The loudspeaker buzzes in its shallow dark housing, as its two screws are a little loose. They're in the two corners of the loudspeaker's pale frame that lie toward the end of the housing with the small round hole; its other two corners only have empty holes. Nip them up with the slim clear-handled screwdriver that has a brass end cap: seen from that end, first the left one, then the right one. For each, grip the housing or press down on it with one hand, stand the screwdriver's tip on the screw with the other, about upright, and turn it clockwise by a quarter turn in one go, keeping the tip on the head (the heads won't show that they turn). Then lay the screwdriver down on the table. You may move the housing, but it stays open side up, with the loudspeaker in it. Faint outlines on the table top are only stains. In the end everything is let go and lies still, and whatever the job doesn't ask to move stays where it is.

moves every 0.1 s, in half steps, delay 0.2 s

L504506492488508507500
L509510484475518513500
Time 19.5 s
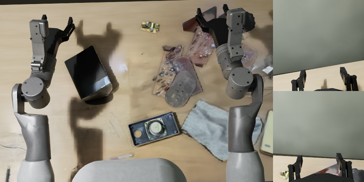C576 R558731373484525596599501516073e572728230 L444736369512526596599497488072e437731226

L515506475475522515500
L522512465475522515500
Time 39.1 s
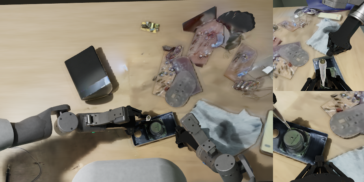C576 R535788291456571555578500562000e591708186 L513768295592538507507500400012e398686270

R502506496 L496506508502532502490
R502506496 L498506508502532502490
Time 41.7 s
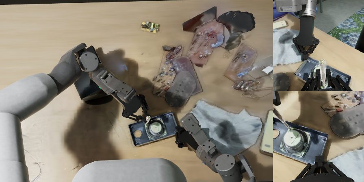C576 R535788291456571555578500562000e591708186 L512768294569539439434500425012e427690286

L500472498498486498490
L500474494498472498490
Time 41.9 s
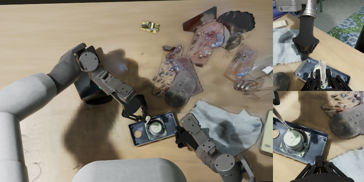C576 R535788291456571555578500562000e591708186 L512768294569539439434499425012e426689286

L497480488498468500490
L505480488498468498490
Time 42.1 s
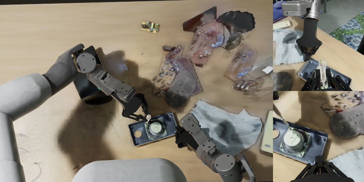C576 R535788291456571555578500562000e591708186 L512765294574539445440499420012e422687285

L507480488498466498490
L505482486498466500490
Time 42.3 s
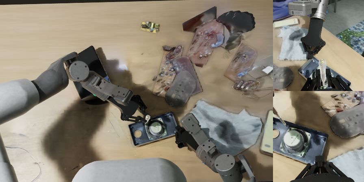C576 R535788291456571555578500562000e591708186 L512764294581539457454499411012e412684282

L505482484498468500490
L507484484498468500490
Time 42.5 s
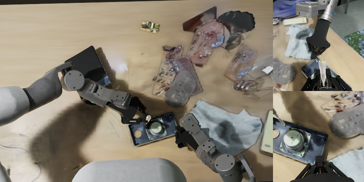C576 R535788291456571555578500562000e591708186 L512763294585539466463498407012e408683280

L509486484498466500490
L509488480496468498490
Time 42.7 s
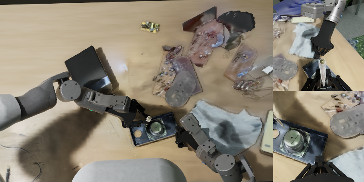C576 R535788291456571555578500562000e591708186 L513762293589540477475498403012e402681276

L507490476496468498490
L507492476498466500490
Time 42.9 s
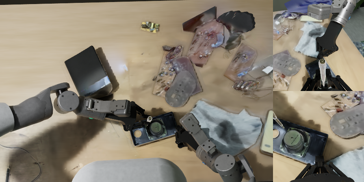C576 R535788291456571555578500562000e591708186 L513761292591540488488498401012e398681273

L509492474498466500490
L511494475498468498490
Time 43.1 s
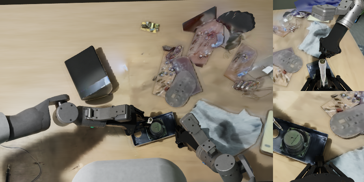C576 R535788291456571555578500562000e591708186 L514761291591541500501498400012e395681269

L510496472498468498490
L510500472498466498490
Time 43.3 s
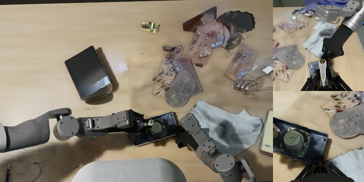C576 R535788291456571555578500562000e591708186 L514761290590541515517499401012e393683266

L510502472498466498490
L510506472498468498490
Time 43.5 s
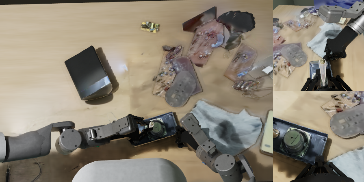C576 R535788291456571555578500562000e591708186 L514761289588541524527499404012e392685264

L511508473498468496490e511554473
L511510475498468496490e518560471
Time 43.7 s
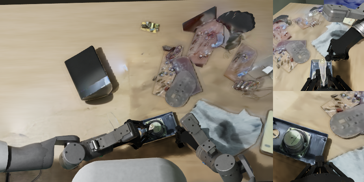C576 R535788291456571555578500562000e591708186 L515762287583541539542500409012e393690261

L509506480498482496490
L511504485498486496490
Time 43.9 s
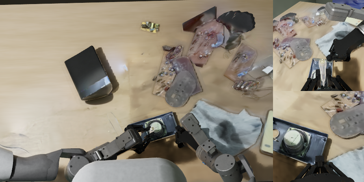C576 R535788291456571555578500562000e591708186 L515764285578540549553500415012e394694259

L504506496500478496490
L509508490500478496490
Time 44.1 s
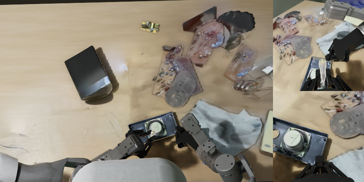C576 R535788291456571555578500562000e591708186 L515764283576540551556500417012e396698257

L504510496500476498490
L500510500500474498490
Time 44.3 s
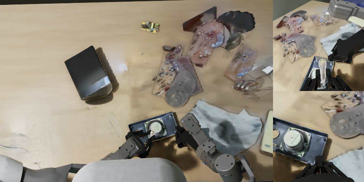C576 R535788291456571555578500562000e591708186 L515765283572539558563500422012e398701256

L500508500500478498490
L504504498500490498490
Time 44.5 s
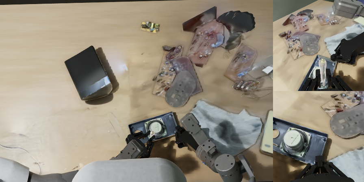C576 R535788291456571555578500562000e591708186 L515766284566538565570501428012e400705255

L506500498
L504498502
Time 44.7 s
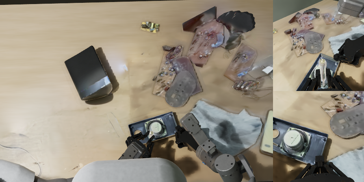C576 R535788291456571555578500562000e591708186 L515767283562538569574501433012e402708253

L504496502
L504496502
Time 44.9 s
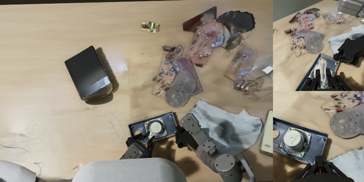C576 R535788291456571555578500562000e591708186 L515767283562538569574501433012e403709253

L504496502
L504498500
hold
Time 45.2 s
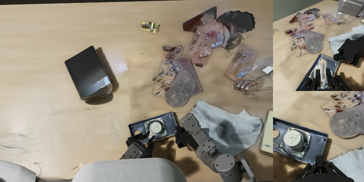C576 R535788291456571555578500562000e591708186 L515767283562537569575501433012e403709253

hold
hold
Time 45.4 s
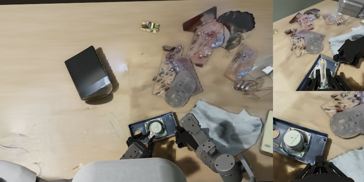C576 R535788291456571555578500562000e591708186 L515767283562537569575501433012e403709253

hold
R502504496 L498504500
R504506494 L498508500
R504506494 L496508500
R504506494 L498508498
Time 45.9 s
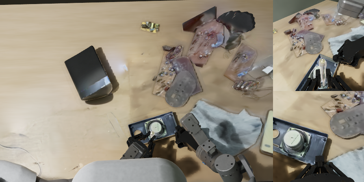C576 R535788291456570556578500562000e591708186 L515768284562537569575500433012e403709253

R504506494 L500504498
R504506494
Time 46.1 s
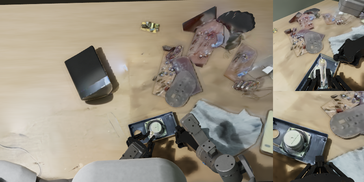C576 R535788291456570556578500563000e591708185 L515768284562537569575500433012e403709253

R504506494
R504506494
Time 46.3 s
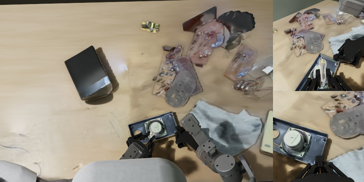C576 R535788291455570556578500563000e591708185 L515768283562537569574500433012e403709253

R504506494
R504506494
R504506494
R504506494
R504506494
R504506496
R504506494
R504506494
R504506494
R504506496 L498502500
R504506494 L496504500
R504506494 L494504502500506502490
R504506494 L494504504500514502490
R504506494 L492504506500524502490
R504506496 L492504508500530502490
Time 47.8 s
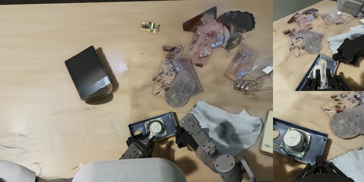C576 R535788291455570556578500563000e591708185 L515768283566537566571501429012e401707254

R504506494 L492504508500532502490
R504506494 L492504508500532502490
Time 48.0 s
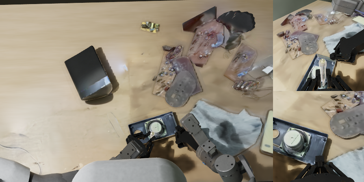C576 R535788291455570556578500563000e591708185 L515768283573537558562500421012e399703256

R504506496 L494504508502532502490
R504506496 L493504510502532502490
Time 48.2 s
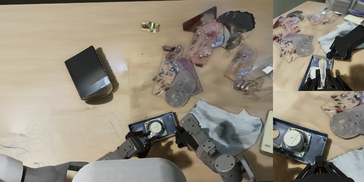C576 R535788291455570556578500563000e591708185 L515768283580537548552500414012e396698258

R504506494 L495504510500532502490
R504506494 L495504510502532502490e491476510
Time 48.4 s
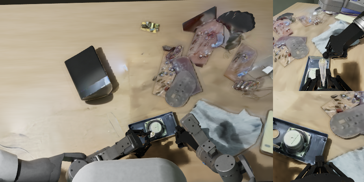C576 R535788291455570556578500563000e591708185 L516768283584537540543500410012e395695259

R504506496 L495504510502532502490e495482510
R504506496 L495504510502532502490
